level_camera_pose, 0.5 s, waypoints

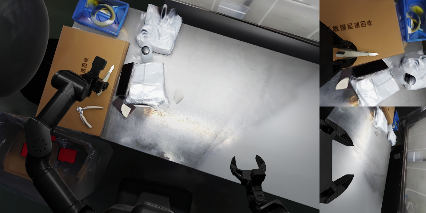R 372 1373 -30, -4 60 80, 100 0 6, 94. L -284 1428 311, 14 96 24, 88 0 -48, 23. Camera 1502, -1 99 14, 100 1 0
R593843243496560580600500506094 L429857328514596524588500452023

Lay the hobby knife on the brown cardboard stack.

R593843243495560580600499506094 L429847325513596524588500452074
